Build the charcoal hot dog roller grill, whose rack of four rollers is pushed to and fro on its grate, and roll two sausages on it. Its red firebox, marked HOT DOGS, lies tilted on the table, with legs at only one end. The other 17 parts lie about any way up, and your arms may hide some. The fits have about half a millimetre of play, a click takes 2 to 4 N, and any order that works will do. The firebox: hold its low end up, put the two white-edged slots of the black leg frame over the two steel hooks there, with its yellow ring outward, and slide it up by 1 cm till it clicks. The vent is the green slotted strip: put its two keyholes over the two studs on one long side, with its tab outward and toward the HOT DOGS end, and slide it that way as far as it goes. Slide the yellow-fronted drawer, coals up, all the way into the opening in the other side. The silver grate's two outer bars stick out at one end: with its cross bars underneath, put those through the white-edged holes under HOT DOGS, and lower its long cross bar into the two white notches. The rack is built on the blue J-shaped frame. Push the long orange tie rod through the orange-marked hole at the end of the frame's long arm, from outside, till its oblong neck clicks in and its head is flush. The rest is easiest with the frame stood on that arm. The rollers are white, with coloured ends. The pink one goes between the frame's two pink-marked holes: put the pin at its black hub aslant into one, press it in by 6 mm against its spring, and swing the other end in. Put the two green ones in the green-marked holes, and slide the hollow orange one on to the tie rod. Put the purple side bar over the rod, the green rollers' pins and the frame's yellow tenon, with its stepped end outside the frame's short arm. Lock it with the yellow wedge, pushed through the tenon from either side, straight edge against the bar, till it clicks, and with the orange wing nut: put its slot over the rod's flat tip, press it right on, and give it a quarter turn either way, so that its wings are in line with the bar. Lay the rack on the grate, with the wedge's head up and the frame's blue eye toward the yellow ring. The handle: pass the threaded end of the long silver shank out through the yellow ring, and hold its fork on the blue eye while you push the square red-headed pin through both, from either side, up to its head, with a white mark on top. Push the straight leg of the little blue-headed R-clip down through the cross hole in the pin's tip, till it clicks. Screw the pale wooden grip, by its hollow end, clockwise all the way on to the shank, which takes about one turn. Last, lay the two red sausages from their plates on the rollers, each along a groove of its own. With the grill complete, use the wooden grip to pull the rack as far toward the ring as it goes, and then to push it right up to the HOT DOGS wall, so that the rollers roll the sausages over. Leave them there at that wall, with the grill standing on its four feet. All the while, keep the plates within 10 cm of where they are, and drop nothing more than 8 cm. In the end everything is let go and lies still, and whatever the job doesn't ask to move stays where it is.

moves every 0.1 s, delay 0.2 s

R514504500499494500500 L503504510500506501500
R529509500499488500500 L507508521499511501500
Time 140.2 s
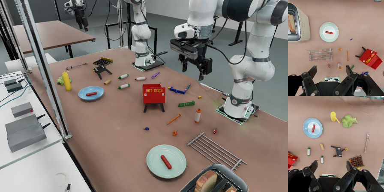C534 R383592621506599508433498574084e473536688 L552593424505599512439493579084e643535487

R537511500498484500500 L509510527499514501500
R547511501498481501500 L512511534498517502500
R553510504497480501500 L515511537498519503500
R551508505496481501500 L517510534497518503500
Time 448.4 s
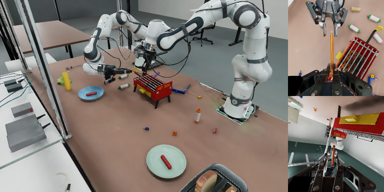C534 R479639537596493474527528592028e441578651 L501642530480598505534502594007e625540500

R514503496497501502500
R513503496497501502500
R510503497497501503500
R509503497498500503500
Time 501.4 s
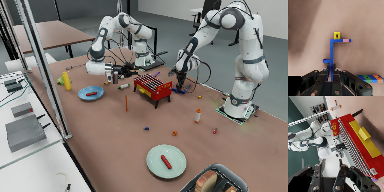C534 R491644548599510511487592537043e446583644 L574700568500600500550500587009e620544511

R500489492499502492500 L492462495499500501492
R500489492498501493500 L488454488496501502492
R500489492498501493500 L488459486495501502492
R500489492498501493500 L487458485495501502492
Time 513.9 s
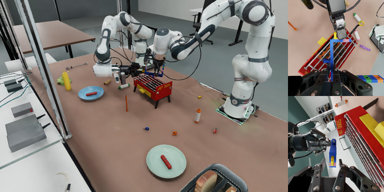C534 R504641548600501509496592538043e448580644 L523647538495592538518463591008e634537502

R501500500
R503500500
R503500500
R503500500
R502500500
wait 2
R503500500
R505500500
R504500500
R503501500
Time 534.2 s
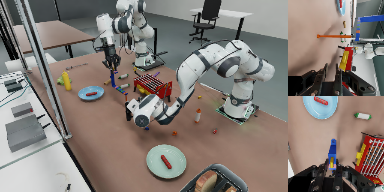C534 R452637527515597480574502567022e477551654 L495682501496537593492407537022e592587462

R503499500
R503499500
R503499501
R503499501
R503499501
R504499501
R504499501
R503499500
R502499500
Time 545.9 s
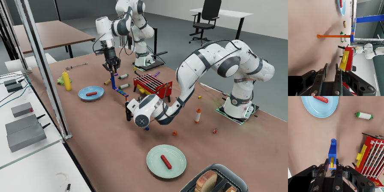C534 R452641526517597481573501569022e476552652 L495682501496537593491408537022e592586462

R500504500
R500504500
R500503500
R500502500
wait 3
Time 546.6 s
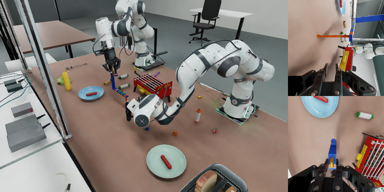C534 R452642526517597481573501569022e476553652 L495682501496537593491408537022e592586462

R501502501
R501503501
R501503501
R501503501
R501502501
R501502502
R501502502
R501502502
R501502502
R501502502
R501502502
R501502502
R501501502
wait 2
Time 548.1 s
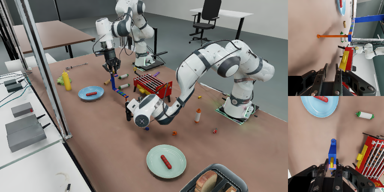C534 R452643526517596480573501569022e476553651 L495682501496537593491408537022e592586462

R500498500
R500498500
R500498500
R500498500
R500498500
R500498500
R500498500
R500498500
R500498500
R500498500
R500498500
R500498500
R500501500
R500505500
R500508500
R500511501
R500514501
R500517501
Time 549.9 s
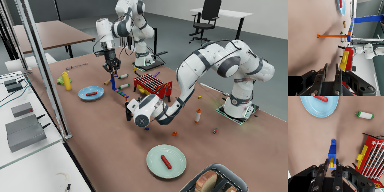C534 R452643526517596480573501569022e476553651 L495682501496537593491408537022e592586462

R500518501
R500519500
R500520500
R500520499
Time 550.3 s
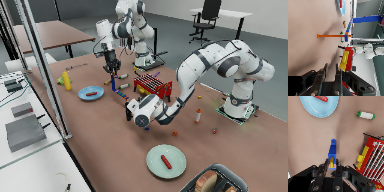C534 R452645527517597480573501569022e476553651 L495682501496537593491408537022e592586462

R500521498
R500521498
R500521498
R501521498
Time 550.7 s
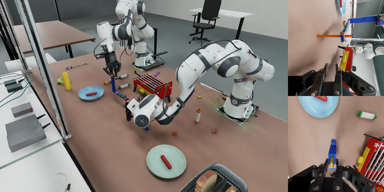C534 R452648527517597480573501569022e476553651 L495682501496537593491408537022e592586462

R501520498
R501520498
R501520498
R501520498
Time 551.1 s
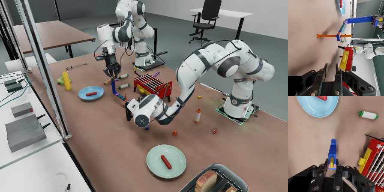C534 R452652527517597480573501569022e476554650 L495682501496537593491408537022e592586462

R501521498
R501521498
R501521498
R501520498
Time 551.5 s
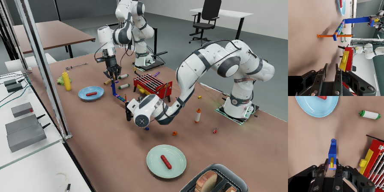C534 R452655527516597480573502569022e475555649 L495682501496537593491408537022e592586462

R501520498
R501519498
R501518498
R501517498
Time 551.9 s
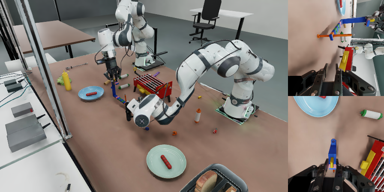C534 R452658527516597480573502569022e475556648 L495682501496537593491408537022e592586462

R501516498
R501515498
R501515498
R501516498
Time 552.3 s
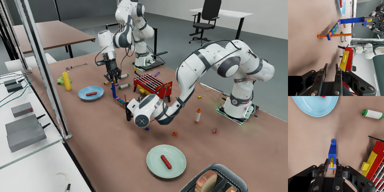C534 R452661527516597481573502569022e475556648 L495682501496537593491408537022e592586462

R501516498
R501516498
R502516498
R502516498
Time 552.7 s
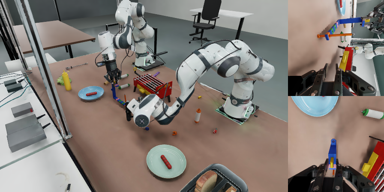C534 R452663527516597481573502569022e475557647 L495682501496537593491408537022e592586462

R501516498
R501516499
R501516499
R501515499
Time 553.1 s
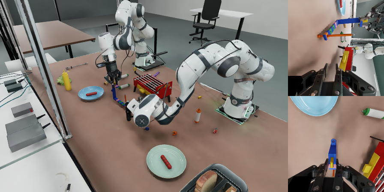C534 R452665527516597481573502569022e475558647 L495682501496537593491408537022e592586462

R501514499
R501513498
R501511498
R501510498
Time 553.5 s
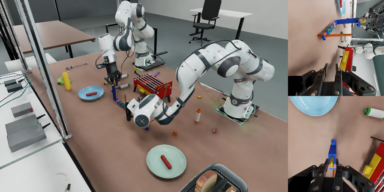C534 R452666527516597481573502569022e474558646 L495682501496537593491408537022e592586462

R501510499
R501510499
R501509499
R501507499
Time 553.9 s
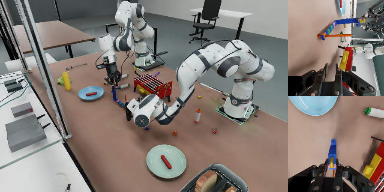C534 R452667527517597480573501569022e474558646 L495682501496537593491408537022e592586462

R500506499
R500505499
R500503499
R500502499
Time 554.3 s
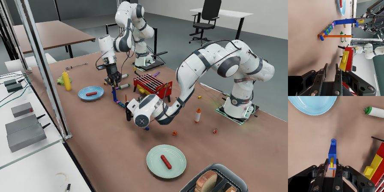C534 R452668527517597481573501569022e474559646 L495682501496537593491408537022e592586462

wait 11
R500500499
R500501499499499499490
R500503499
R499503500
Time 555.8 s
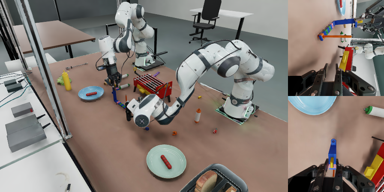C534 R452669527517597481573501569022e474559645 L495682501496537593491408537022e592586462

R499503500
R499503501499500499490
R500503501
R500504501
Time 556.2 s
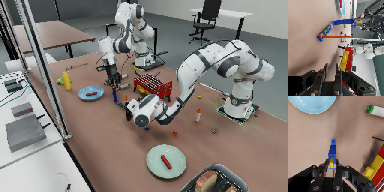C534 R452670526518596480572501569022e474560645 L495682501496537593491408537022e592586462

R500504502499501499490
R500504502
R500504503
R500503504499500499490
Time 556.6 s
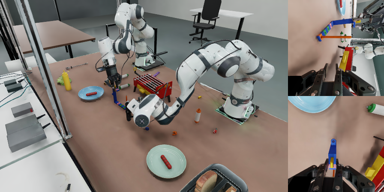C534 R452671526519596479572501569022e473560645 L495682501496537593491408537022e592586462

R500503504
R500502504
R500502504
R501501504
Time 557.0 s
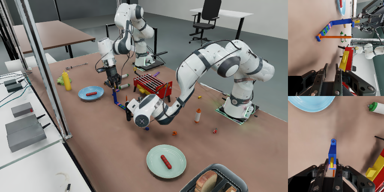C534 R452672526520595478573501569022e473561645 L495682501496537593491408537022e592586462

R501501504
R501501504
R501501504
R501501504
R501501504
R501501504
R501501504
R501501504
R501501504
R501501504
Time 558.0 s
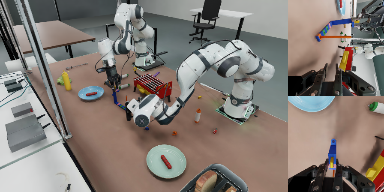C534 R452672526520595477573501569022e472561645 L495682501496538593491408537022e592586462

R501501504
R501501503
R500501503
R500501503
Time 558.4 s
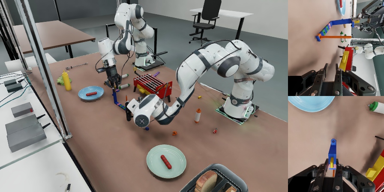C534 R452672526520595477573501569022e473560645 L495682501496538593491408537022e592586462

R500501503
R500501503500500499514
R500501503500500499514
R500501503501500500514
R500500502500500500508
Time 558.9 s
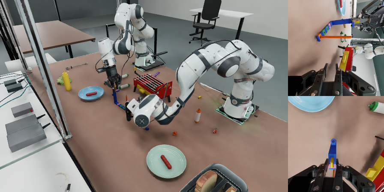C534 R452672526520595477573501569025e472560645 L495682501496538593491408537022e592586462

R500495497
R499492494
R499491494
R499491494
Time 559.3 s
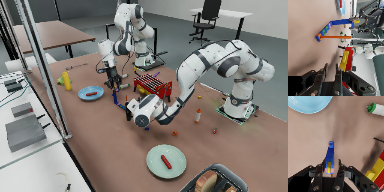C534 R453675528521595479573500569036e472560645 L495682501496538593491408537022e592586462

R499491494
R499491494
R498491494
R499491495
R499493496
R499495496
R499496497
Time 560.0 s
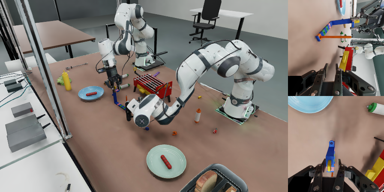C534 R453674528520595478573501569036e472560645 L495682501496538593491408537022e592586462

R499497497
R499497497
R499497497
R499497497
R499497497
R499497497
R499497497
R499498497
R500499498
R500500498
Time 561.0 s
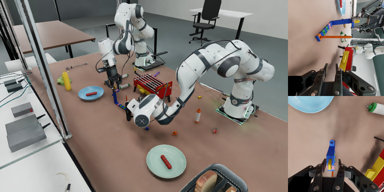C534 R453673527520595477573501569036e472560646 L495682501496538593491408537022e592586462

hold
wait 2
R499494501 L499485499
R497487503 L498470498
R496480505 L497456498
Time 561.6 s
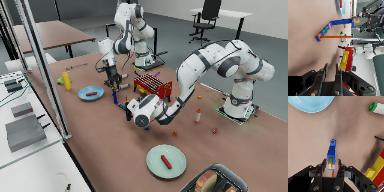C534 R452672527520595477573502569036e473559646 L495682501496537593492408537022e592586462

R496482507 L499461498
R495480509 L501459499500499498508
R494479511 L503458501500499497508
R494478512 L504454502501499497507
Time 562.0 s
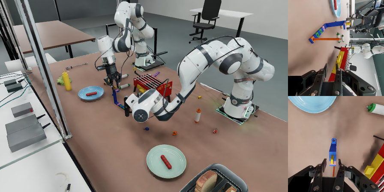C534 R452668526520595476573502569036e473558647 L494672500496538592494408538023e594582463

R495484511 L503464502501499497500
R493479517502496501500 L504456502
R490475523501493503500 L505449503500499498500
R486470531501487505500 L505452505498502500500
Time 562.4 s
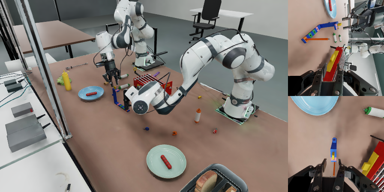C534 R451661527520595476572502569036e473555650 L494661500496539592495408539030e597575464

R483467539500484507500 L505458507495504502500
R486474538501486506500 L504472507495504501500
R486476542501485507500 L504490507492506502500
R487478546501482508500 L503504507490509504500
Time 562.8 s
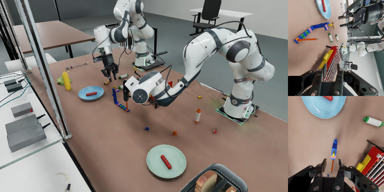C534 R447652532521595476563506577036e473551654 L494647501497541591498409541030e600569466

R488484541502484508500 L502509506491509504500
R487482545502483509500 L498512506489511507500
R487481547502482510500 L493512504487512509500
R489484543502484509500 L491510502488510509500
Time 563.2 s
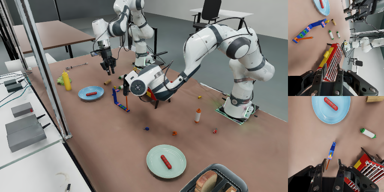C534 R444645540520595477550510586036e475546662 L496647503503548588505412548030e601566469

R489483546502483509500 L489508501488511510500
R488482550502481509500 L488509500487513510500
R489485545502484508500 L489508498489511509500
R489484548502483509500 L487508498488512509500
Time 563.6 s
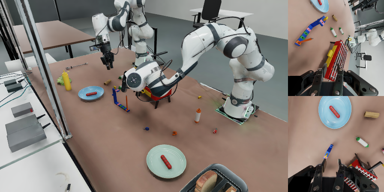C534 R441639549518596479533514593036e477541669 L496650505508558581519419555030e600566471

R489483551502481509500 L486509498487513510500
R491487546502484508500 L487509497489511508500
R491486549502483509500 L485508498489512509500
R490486552503482509500 L484508497488513509500
